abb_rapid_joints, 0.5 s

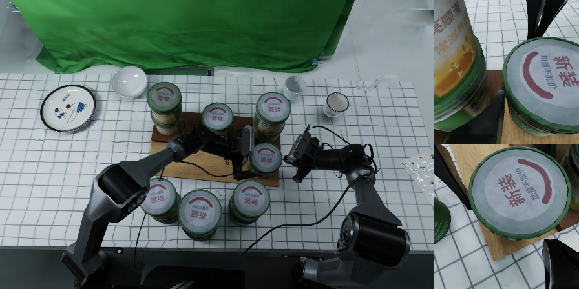R joints -15 96 -50 44 48 -109, 321 -250 82, 26 54 -80, 90 -45 -1, 0. L joints -40 126 -90 -71 42 104, 317 -156 80, -3 -83 -56, -100 5 -2, 98. Camera 12 -29 938, 38 0 -93, 4 -100 2
T_ROB_R: MoveAbsJ [-15.4,96.3,-50.3,43.6,48.3,-108.9], vmax, fine, tool0;
T_ROB_R: g_MoveTo 0.0;
T_ROB_L: MoveAbsJ [-40.0,126.4,-89.8,-71.2,41.9,103.8], vmax, fine, tool0;
T_ROB_L: g_MoveTo 97.6;

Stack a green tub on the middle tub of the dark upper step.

T_ROB_R: MoveAbsJ [-18.0,92.9,-57.9,38.2,58.7,-101.4], vmax, fine, tool0;
T_ROB_L: MoveAbsJ [-36.2,117.7,-89.2,-57.9,49.1,91.8], vmax, fine, tool0;
T_ROB_L: g_MoveTo 98.8;
